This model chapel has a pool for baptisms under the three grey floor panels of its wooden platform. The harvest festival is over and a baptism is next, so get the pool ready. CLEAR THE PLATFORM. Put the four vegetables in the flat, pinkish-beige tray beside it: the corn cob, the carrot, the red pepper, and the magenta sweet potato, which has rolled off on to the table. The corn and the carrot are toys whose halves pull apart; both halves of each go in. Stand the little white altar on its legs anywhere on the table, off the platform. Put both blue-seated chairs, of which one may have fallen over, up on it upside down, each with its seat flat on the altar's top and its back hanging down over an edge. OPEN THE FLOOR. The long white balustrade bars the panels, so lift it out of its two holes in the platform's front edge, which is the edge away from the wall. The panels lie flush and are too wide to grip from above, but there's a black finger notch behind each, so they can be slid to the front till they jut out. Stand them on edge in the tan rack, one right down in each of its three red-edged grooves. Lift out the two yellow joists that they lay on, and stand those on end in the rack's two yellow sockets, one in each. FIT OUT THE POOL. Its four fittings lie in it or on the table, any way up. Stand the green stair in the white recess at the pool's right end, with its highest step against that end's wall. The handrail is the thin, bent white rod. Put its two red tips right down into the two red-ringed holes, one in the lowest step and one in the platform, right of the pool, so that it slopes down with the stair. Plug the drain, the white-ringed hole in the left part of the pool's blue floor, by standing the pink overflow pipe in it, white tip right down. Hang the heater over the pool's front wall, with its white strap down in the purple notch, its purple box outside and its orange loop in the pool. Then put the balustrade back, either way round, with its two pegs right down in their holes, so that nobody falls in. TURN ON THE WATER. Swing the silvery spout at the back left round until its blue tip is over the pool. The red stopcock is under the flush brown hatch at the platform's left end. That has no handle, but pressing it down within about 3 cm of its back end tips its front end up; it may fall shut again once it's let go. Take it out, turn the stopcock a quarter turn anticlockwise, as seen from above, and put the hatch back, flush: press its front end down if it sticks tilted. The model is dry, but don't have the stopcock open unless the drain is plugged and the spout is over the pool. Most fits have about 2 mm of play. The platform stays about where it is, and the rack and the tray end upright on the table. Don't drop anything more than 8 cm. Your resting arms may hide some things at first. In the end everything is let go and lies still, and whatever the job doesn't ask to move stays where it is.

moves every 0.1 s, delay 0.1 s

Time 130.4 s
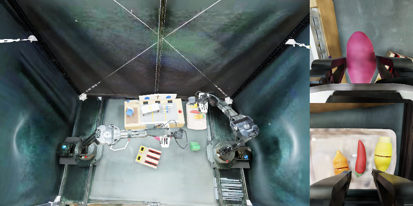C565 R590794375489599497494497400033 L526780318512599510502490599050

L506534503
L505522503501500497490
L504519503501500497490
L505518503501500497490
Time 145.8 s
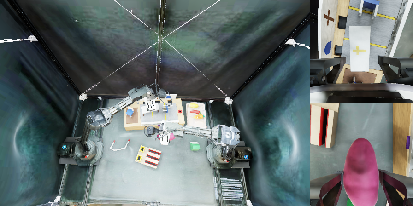C565 R527778318506600497490498401051 L500762367512599500472504596064

R536476522 L500495502
R527485516 L500495502
R528490515 L500494502
R533494516 L501495502
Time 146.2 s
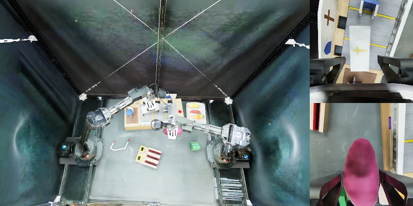C565 R537771324505600498490498401051 L501762367512599500472504596064

R539495520500499501490 L501495501
R529495516 L500495502
R529497515 L500494502
R532498515 L500495501
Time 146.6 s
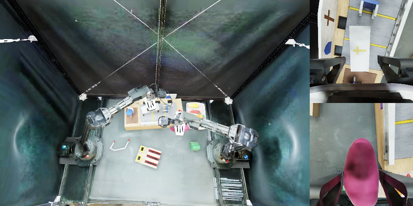C565 R548770329505600498491498400051 L501762367512599500472504596064

R538497519 L501495502
R528497515 L501495501
R529498514500500501490 L500495501
R533499515 L500495502
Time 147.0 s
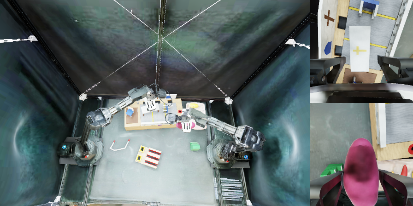C565 R558769334505600497491498400051 L501762367512599500472504596064

R539498519 L501495501
R529499514 L501495502
R528501513500500500490 L501495502
R532504514 L500494502
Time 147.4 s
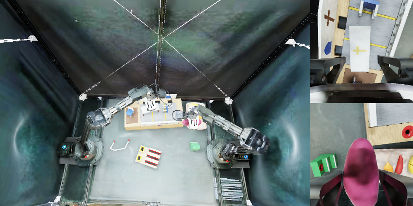C565 R569769339504600497492498400051 L501762367512599500472504596064

R539504518 L500495501
R529503514 L501495502
R525511512 L501495502
R525520511 L501495502
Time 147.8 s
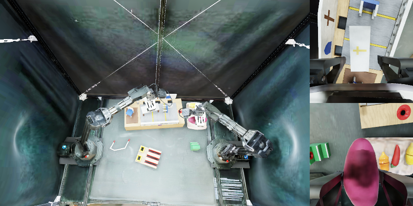C565 R580771344504600497493498400051 L501762367512599500472504596064

R530527513 L501494502
R521519509 L501495501
R511524505500500500490 L500495501
R504532502 L500495501
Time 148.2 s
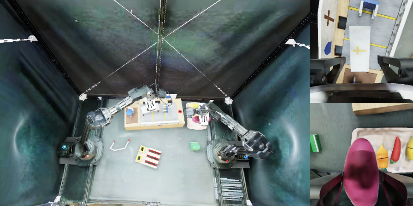C565 R587778348504600497493498400051 L501762367512599500472504596064

R504542501 L501495502
R504532500 L501495501
R503531500 L501495502
R503531500 L501495502
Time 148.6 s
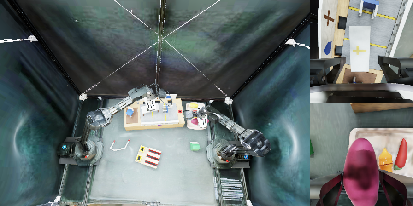C565 R588788348503600498494499400051 L501762367512599500472504596064

R503531500 L500495501
R503526500 L501495502
R503517500 L501495502
R503514500 L500495501
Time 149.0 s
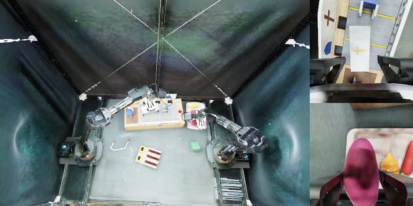C565 R588797348503600498494499400051 L501762367512599500472504596064

R503515499 L500495501
R503515499 L501495502
R503514499 L500495501
R503512499 L500495501
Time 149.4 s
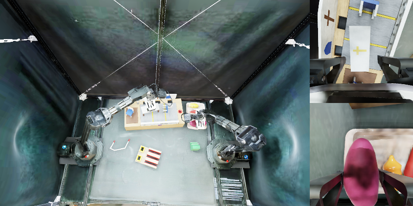C565 R588801348503600498494499400051 L501762367512599500472504596064

R503512499 L500495501
R503512499 L501495501
R503511498 L500495501
R503507499 L500495501
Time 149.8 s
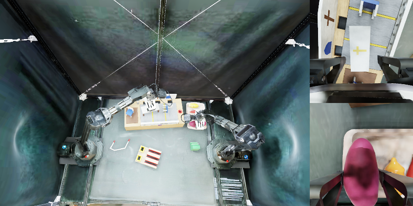C565 R588803348503600498494499400051 L501762367512599500472504596064

R503505498 L500495501
R503504498 L500495501
R504504498 L500495501
R503504498 L500495501
R503504498 L500495501
R503503499 L500496501
R503504498 L500496501
R503504498 L500495501
R503504498 L500496501
R503503499 L500495501
R503503499 L500496501
R502502499 L500495501
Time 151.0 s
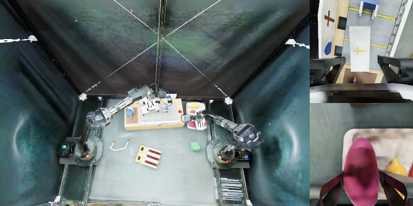C565 R588804348503600498494498400051 L501762367513599500472503596064

R502502499 L500496501
R503502499 L500496501
R502502499 L500496501
R503502499499500500515 L500496501
R503502499499500500515 L500496501
R503502500499501500513 L500497501
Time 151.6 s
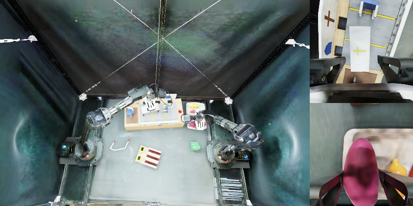C565 R588804348503600498494498400057 L501762367513599500472503596064

R502502499 L499497501
R502502499 L499498501
R502502499
R502502499
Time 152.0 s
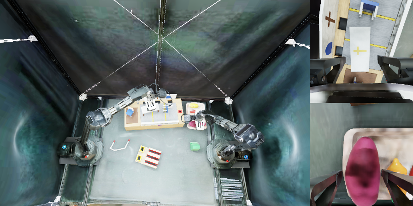C565 R588804348503600498494498400064 L501761367513599500472503596064

R502492499 L500507501
R502484499 L501514501
R501479501 L501519501
R499483503 L500515500
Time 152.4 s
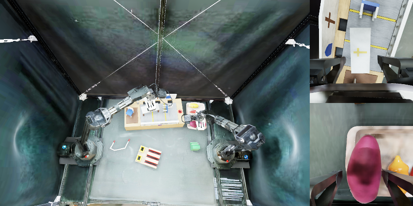C565 R589802347504600496494497400064 L501763368514599501472503596064

R499484505 L498510499
R498484505 L498506499
R498484505 L498504499
R498486505 L498503499
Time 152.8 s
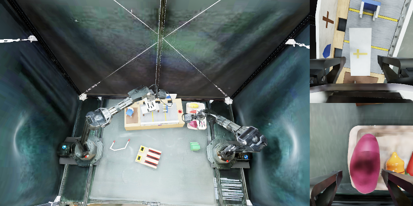C565 R589798346504600496494496400064 L502765368514599501472503596064

R499487505 L498503499
R498487505 L498503499
R499486505 L498504499
R498488505 L498504499
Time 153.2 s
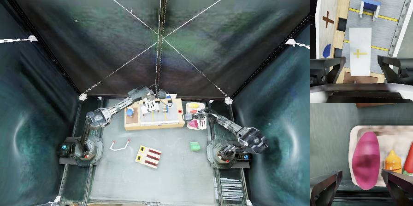C565 R589795346504600496494496400064 L501765368514599501472503596064

R498492505 L499503500
R499494505 L499502500
R499495505 L499502500
R498495505 L499502500
R498495505 L499502500
R498495505 L499502500
R499495505 L499502500
R499495505
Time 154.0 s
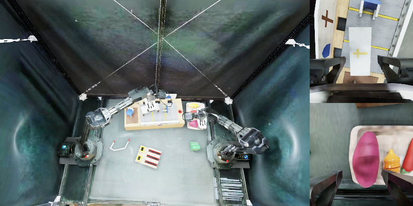C565 R589794347504600496494496400064 L501766367514599501472503596064

R499496504
R499497503
R498497503
R499498502
R499498502
R499498502
R499499502
R500499501
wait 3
L501508500
L501515500
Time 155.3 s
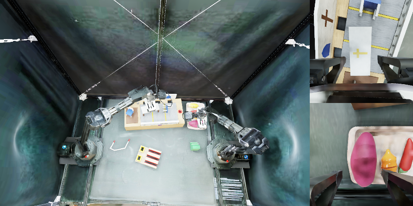C565 R589793348504600497493497400064 L501766367513599501472503596064

L501517501
L502511500
L501509501
L501509500
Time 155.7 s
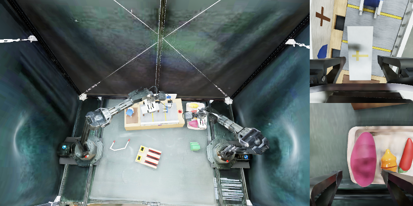C565 R589793348503600497493497400064 L501771368514599501472503596064

L501510500
L501510500
L502510500
L501511500
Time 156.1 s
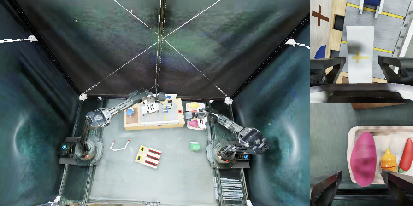C565 R589793348503600497493497400064 L501773368514599501472503596064

L501509500
L501507500
L501505500
L501505500
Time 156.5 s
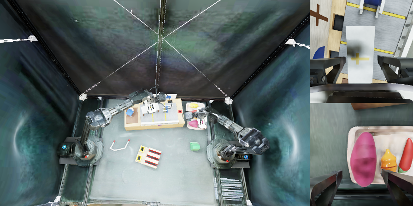C565 R589793348503600497493497400064 L502775368514599501472503596064

L501505500
L501505500
L500505500
L501505500
L501504500
L500505500
L500504499
L501503500
L501503500
L501503500
L500503500
L501503500
L501503499
L501503499
L501503499
L501503500
L500503499500500500460
L500503500500500500460
L500502499500500500460
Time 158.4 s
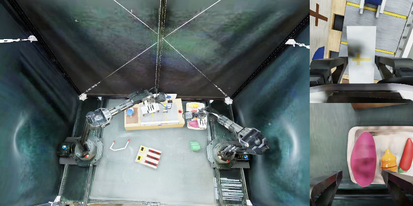C565 R589793348503600497493497400064 L502775368514599501472503596052

L501503499500500500460
L501502499500500500460
L500502499
L500484499
L501464500
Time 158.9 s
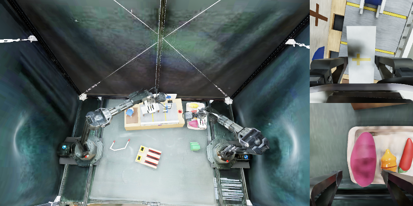C565 R589793348503600497493497400064 L501775368514599501472503596052

L500446499
L499439498
L487443497500494500490
L477450498500488500490
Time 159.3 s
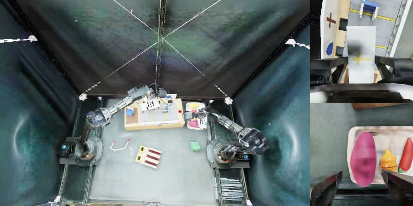C565 R589793348503600497493497400064 L501759367513599501472503596052

L467464500500483499490
L461471503502479497490
L457483504502477498490
L458491504501477499490
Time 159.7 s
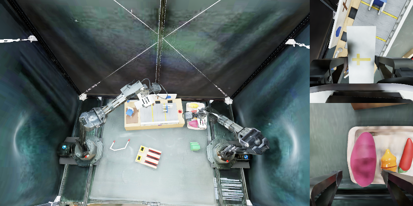C565 R589793348503600497493497400064 L490749367512599503453503588052

L458494503501478499490
L459495503501478499490
L459496503501478499490
L459496503501477499490
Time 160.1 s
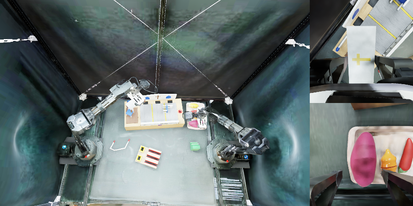C565 R589793348503600497493497400064 L476747368511599507431503572052

L459498503500477499490
L458497503501477500490
L459498503501478500490
L459498503501478500490
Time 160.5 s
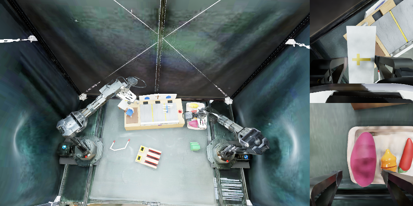C565 R589793348503600497493497400064 L461747369509599510414502551052

L459500503500478500490
L458500504500477500490
L459507505500477500490
L460513505500477500490
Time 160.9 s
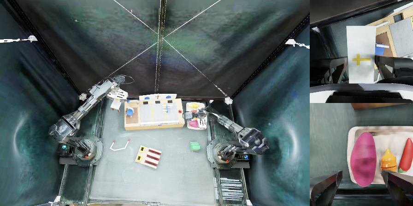C565 R589793348503600497493497400064 L447747370506599512403503526052

L474512504500485501490
L482520505500490501490
L486530505500492501490
L484538507500491500490
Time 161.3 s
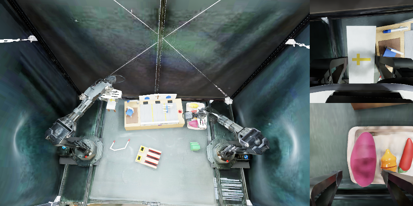C565 R589793348503600497493497400064 L438752371503599513400502509052

L488526505500493500490
L493528505500496501490
L497534505
L498542507
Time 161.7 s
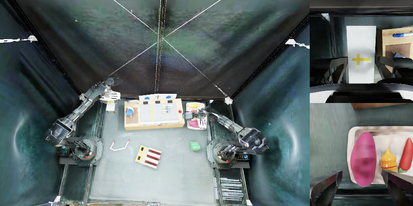C565 R589793348503600497493497400064 L434762372503599514400503503052

L497532505
L497533505
L498539506
L499546507
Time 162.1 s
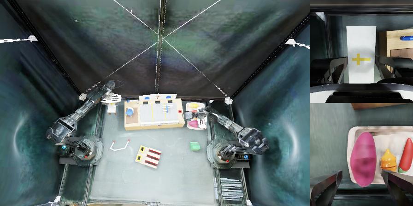C565 R589793348503600497493497400064 L434773374503599514400503502052

L498533504
L498530503
L498530502
L498531502
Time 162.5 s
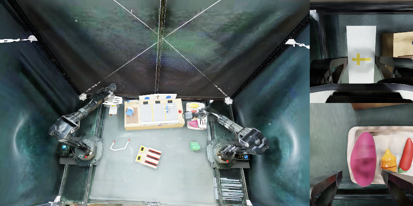C565 R589793348503600497493497400064 L434783375503599514400503503052

L497528502
L497519501
L497516500
L498516500
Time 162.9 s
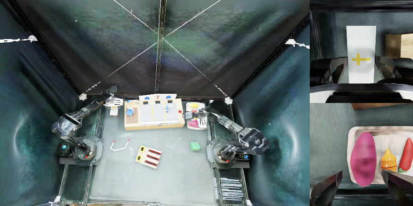C565 R589793348503600497493497400064 L434790376503599514400503503052

L498515500
L498515499
L498514499
L498515499
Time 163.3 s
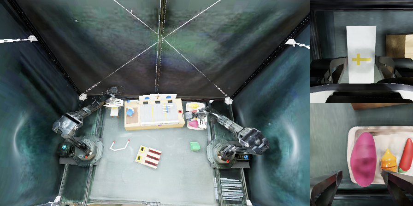C565 R589793348503600497493497400064 L434793376503599514400503503052

L497514499
L498511499
L498509499
L498507499
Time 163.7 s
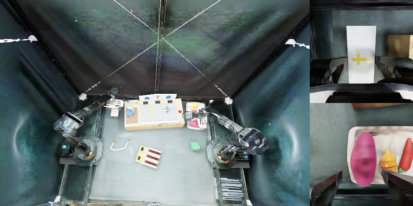C565 R589793348503600497493497400064 L434796376503599514400503503052

L497506499
L497505498
L497505498
L498504499
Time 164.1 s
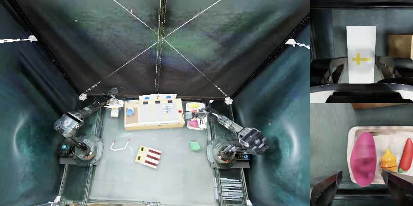C565 R589793348503600497493497400064 L434797376503599514400502503052

L498503500
L498503500
L498503500
L499503499
L499503499
L499503499
L499503499
L499503499
L499503499
L499503499
L499503499500499500515
L499503499500499500515
L499503500500500500513
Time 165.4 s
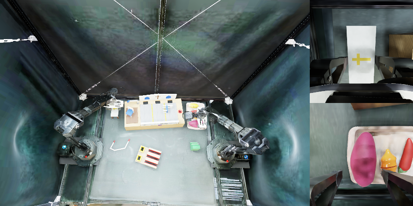C565 R589793348503600497493497400064 L434797375503599514400502502057

L499502500
L499502499
L499502499
hold
L499482496
L499463494
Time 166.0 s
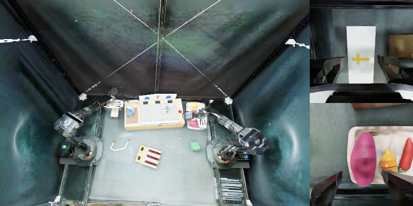C565 R589793348503600497493497400064 L434797375502599514400502502065

L502445490
L505437487503501499500
L515445482509505497500
L524456480515509496500
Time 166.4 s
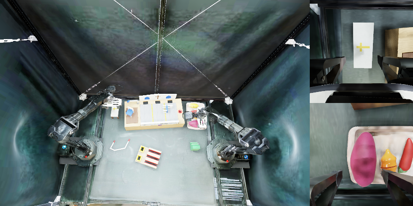C565 R589793348503600497493497400064 L433781371502599515400502501065

L530470480518512496500
L530482480519513496500
L529488482519513496500
L529489484519512497500
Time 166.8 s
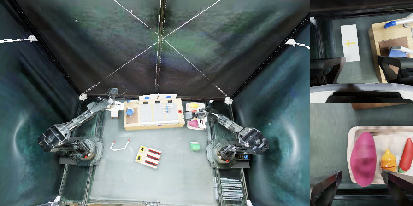C565 R589793348503600497493497400064 L443770365510593535401505514065

L529490483519512497500
L529490483519513497500
L527490484519513497500
L524492487517511498500
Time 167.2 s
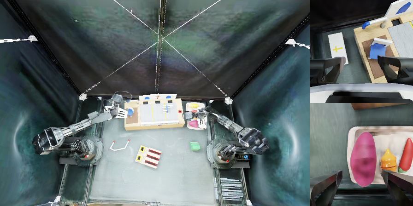C565 R589793348503600497493497400064 L452766359520582553404505528065

L520494489514510498500
L514502495509507499500
L509507500506504500500
L507510502503503501500
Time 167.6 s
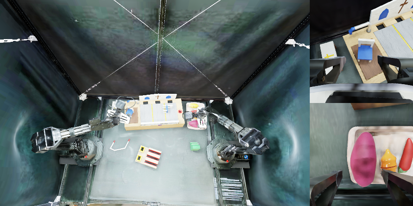C565 R589793348503600497493497400064 L459765356528573562407504538065

L507511502502503501500
L506511501502502501500
L505511501502502501500
L505511501502502502500
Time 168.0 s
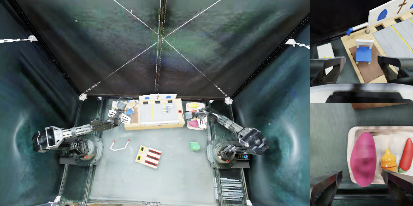C565 R589793348503600497493497400064 L460767357530571564408504539065

L505510500502502502500
L504508499
L503505499
L502504499
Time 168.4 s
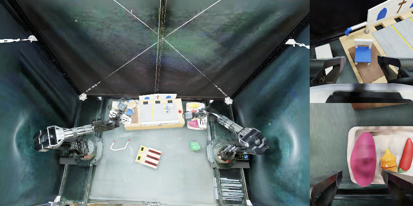C565 R589793348503600497493497400064 L461769357530570565408503540065

L502504499
L502503499
L502504499
L502503499
L502503499
L502503499
L502503499
L501504499
L501503499
hold
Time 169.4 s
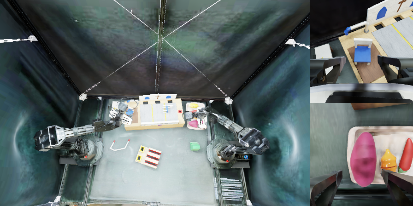C565 R589793348503600497493497400064 L461770357530570565409502540065

hold
hold
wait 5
L502506503
L503513505
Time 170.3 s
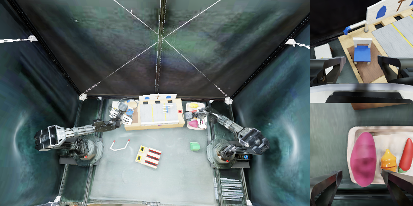C565 R589793348503600497493497400064 L462770357530570565409501541065

L503515506
L500510506
L499508506
L499508506
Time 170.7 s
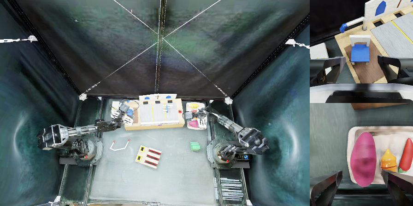C565 R589793348503600497493497400064 L463775358531570564409501542065

L499508506
L499508506
L499508506
L499508506
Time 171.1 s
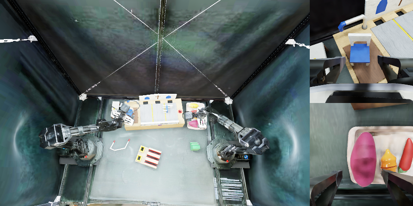C565 R589793348503600497493497400064 L464777359531570564409501542065

L498506505
L498503504
L497501503
L497500502
